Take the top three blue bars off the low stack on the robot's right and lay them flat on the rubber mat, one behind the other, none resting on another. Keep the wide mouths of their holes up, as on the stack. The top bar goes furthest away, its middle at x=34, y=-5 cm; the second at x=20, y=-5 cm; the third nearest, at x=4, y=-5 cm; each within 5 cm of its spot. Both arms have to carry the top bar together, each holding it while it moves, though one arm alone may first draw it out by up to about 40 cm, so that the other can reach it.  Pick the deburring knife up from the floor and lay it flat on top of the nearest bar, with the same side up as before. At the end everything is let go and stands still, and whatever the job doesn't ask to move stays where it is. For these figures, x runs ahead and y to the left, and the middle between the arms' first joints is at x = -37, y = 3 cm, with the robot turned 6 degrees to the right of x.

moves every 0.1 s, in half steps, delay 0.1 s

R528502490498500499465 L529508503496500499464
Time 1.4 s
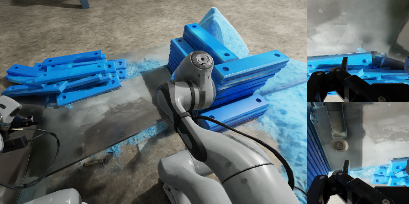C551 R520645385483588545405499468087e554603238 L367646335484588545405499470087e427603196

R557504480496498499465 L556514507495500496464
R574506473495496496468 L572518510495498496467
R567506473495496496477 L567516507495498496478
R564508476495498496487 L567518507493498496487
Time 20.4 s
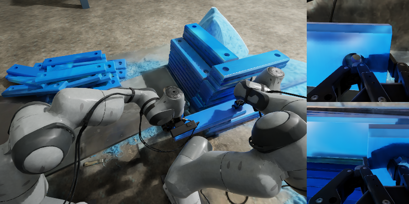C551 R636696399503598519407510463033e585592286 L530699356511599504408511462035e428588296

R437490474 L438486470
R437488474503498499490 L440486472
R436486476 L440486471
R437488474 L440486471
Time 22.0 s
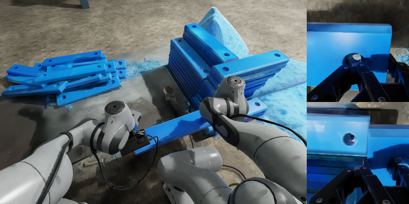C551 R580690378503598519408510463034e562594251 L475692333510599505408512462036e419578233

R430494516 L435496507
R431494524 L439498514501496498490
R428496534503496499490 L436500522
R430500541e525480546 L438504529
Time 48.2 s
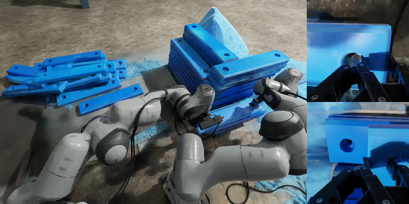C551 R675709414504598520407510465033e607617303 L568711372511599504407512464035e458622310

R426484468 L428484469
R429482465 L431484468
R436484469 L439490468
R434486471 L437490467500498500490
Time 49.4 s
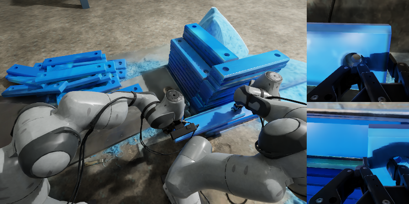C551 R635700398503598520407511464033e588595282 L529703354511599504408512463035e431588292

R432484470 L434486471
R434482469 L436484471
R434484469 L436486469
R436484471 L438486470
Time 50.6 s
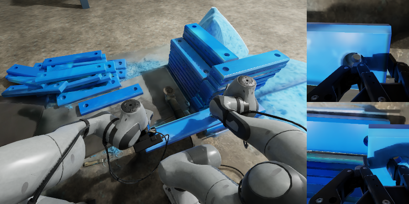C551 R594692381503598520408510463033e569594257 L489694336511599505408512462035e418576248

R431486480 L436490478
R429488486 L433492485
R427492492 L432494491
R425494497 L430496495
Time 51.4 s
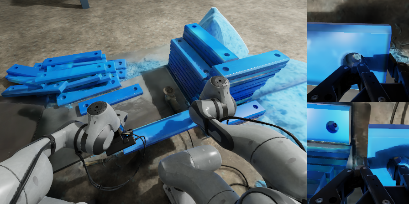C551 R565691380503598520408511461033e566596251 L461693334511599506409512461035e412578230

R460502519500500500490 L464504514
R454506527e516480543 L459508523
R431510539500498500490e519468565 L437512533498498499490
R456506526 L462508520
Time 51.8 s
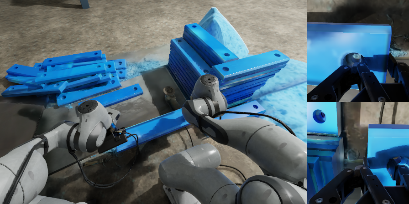C551 R558692383503598520408511461033e568593256 L453694337511599506409512460035e412578230

R468504528 L474506523
R463508532 L467510531
R439514546 L444516543
R458508533 L464510526
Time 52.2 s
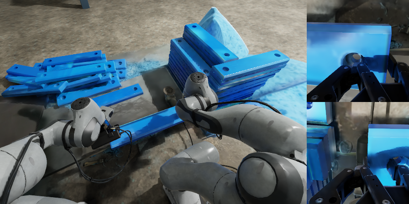C551 R548694389503598520409511460033e569588267 L444696342511599506409512460035e412577235

R468504528 L473508525
R463508532500498500490 L468510528498498499490
R439514548 L446518539
R458510533 L464512528
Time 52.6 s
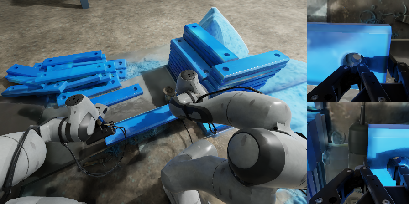C551 R538697397503598520409511459033e565582281 L434700349511599506410513459035e413576242

R468506528 L471508526
R463508530 L468508530
R439514546 L445516541
R458510535 L464512528
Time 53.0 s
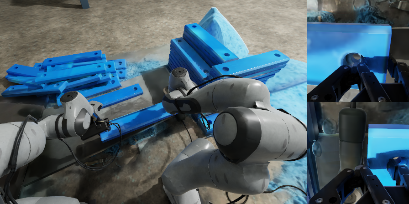C551 R529700404503598520410511459033e559578293 L425702356511599506410513458035e412575250

R468508530500500500490 L474510523498498499490
R463508532 L469510526
R439514546499498502490 L446518539
R456510532 L464514528
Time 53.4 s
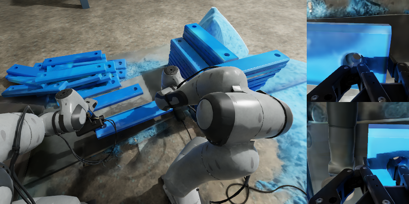C551 R520703411503598520410511458033e551576303 L417704362511599506410513458035e410575258

R468506530 L473510525
R463508532 L468510528
R439514548 L446518539498498499490
R456510532 L462514526
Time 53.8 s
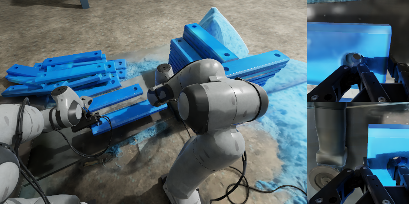C551 R512705418502598520410510458033e541576312 L408707368511599506410513457035e408575266

R466506529500498500490 L474510523
R463506532 L469510526
R439514546 L446518537498498499490
R455512530 L463516524
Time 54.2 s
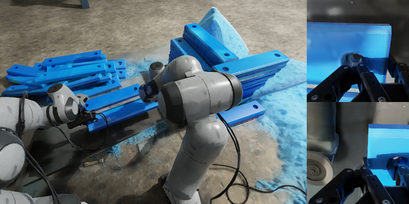C551 R503707425502598520410511457033e528578318 L400709374511599507411513457035e406577273

R466508529 L472510523
R463506532 L470510528
R439514548 L446518539496498499490
R455512530498498499490 L463518524
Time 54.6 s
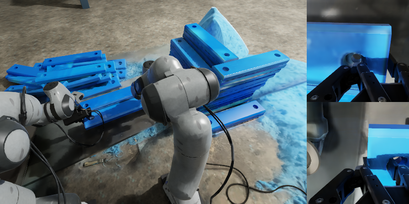C551 R494710432502598521411511457033e517581324 L392712381511599507411513456035e403579281

R469516526 L477522518
R471524526 L477530520
R459530531 L466536523
R465536525 L474544517
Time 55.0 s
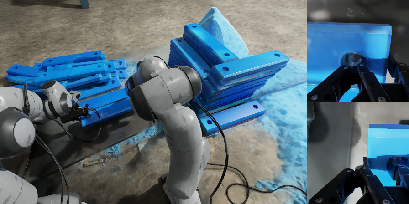C551 R486716437502598520411511456033e508586330 L384717386511599506411512455035e400582288

R485532514 L492538506
R493530510 L499538504
R489528507 L497536503
R492520506 L498528499
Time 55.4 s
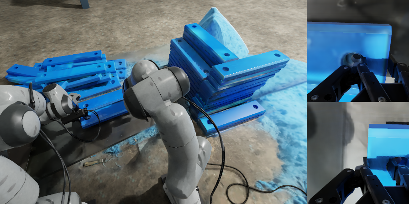C551 R483723440503598520411511456033e502592335 L381725388511599506411512455035e398586295

R497514503 L503522497
R497512503 L505520497
R497508503 L503516497
R495508503 L503516497
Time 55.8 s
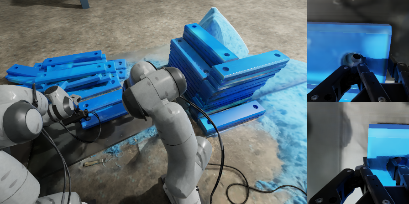C551 R483727440503598520411511456033e500594337 L381729388511599506411512455035e397588298

R497508503 L504516495
R497506503 L504514495
R497504503 L503512497
R497500503 L503510497
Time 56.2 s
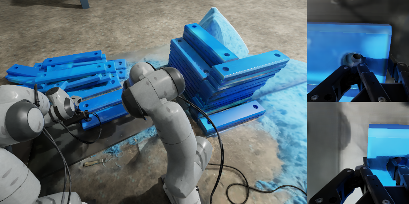C551 R483730440503598520411511456033e500595338 L381731388511599506411512455035e397589300

L504508495
L504506495
R496498501 L504504495
R496498501 L504504495
L504504495
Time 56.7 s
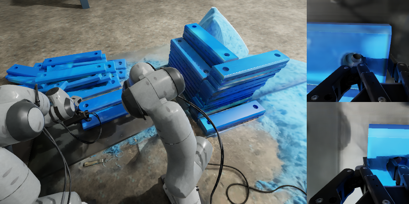C551 R483730440502598520411511456033e500595338 L381731389511599506411512455035e397589300

L504504495
L503504497
L503502497
hold
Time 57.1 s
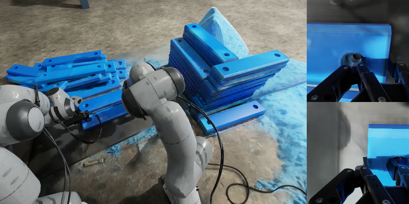C551 R483730441502598520411511456033e500595338 L381732388511599506411512455035e397589300

hold
hold
R498498499500500500519 L503500499500498500517
R498498499500500500519 L502500501500498500517
R500498500500500500519 L502500501500498500517
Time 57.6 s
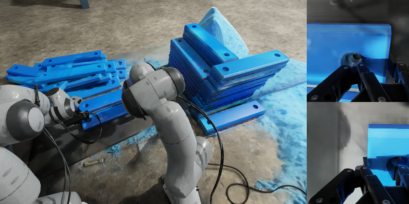C551 R482730441502598520411511456033e500595338 L381732388511599505412512455035e397589300

R508506496498498499512 L497502497499500502510
R513508498 L491508495
R504504501 L494506498
L498504499
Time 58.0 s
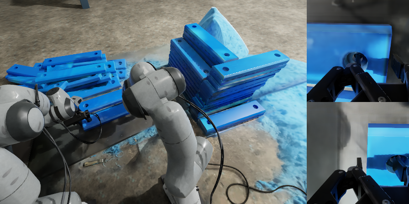C551 R482729441502598519411510456052e500595338 L381731388511599505412512455051e397589300

hold
hold
hold
hold
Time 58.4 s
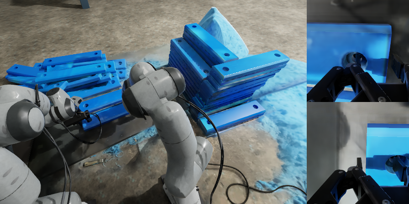C551 R482730440502598520411510455052e500595338 L381732388511599505412512455051e397589300

hold
R499478496 L498478499
R501458492 L494456498
R514426469 L509428480
R530414451 L521422460
R552424435 L542430446
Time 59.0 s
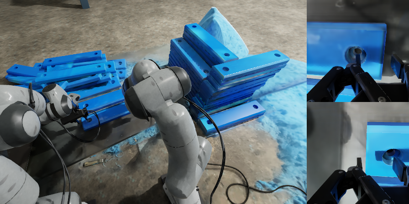C551 R483722439501598520411510455052e503591334 L381724387511599506412512455051e398586295

R565440435501504498500 L549440444
R569466442 L553460452500502500500
R559478452 L551472459
R553486458 L545482464500502500500
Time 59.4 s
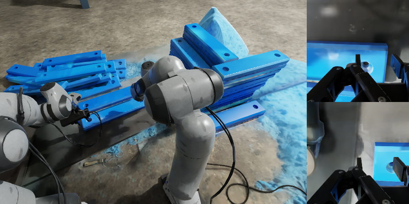C551 R496709426502598520411511457052e522579321 L392711376511599506411512455051e404578278

R555484459500502500500 L547482465
R556482455 L549480463500502500500
R558484455 L549480463
R556484457500502500500 L548480463501502498500
